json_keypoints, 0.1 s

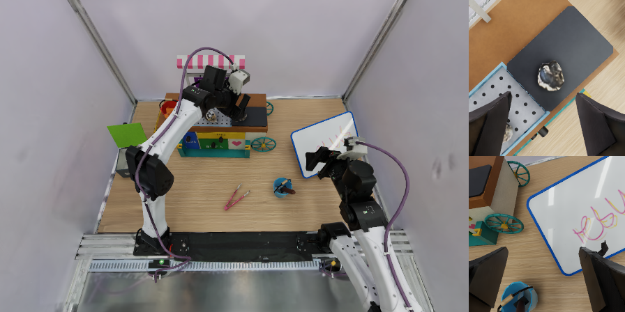R 253 -274 225, 97 7 -24, 0 -96 -27, 87. L 459 17 245, 54 -56 -63, -72 -69 -1, 75. Camera -116 13 863, 51 2 -86, -1 -100 -2
{"right": {"points": [136.9, -282.0, 254.0, 252.9, -222.2, 238.8, 253.0, -325.4, 210.5]}, "left": {"points": [393.5, 83.5, 320.2, 424.6, -16.3, 244.5, 493.0, 49.5, 245.3]}}

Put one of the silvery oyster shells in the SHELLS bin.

{"right": {"points": [136.9, -282.0, 253.9, 252.9, -222.2, 238.9, 253.1, -325.4, 210.5]}, "left": {"points": [392.7, 76.3, 315.2, 421.2, -23.6, 238.5, 490.9, 41.5, 239.0]}}
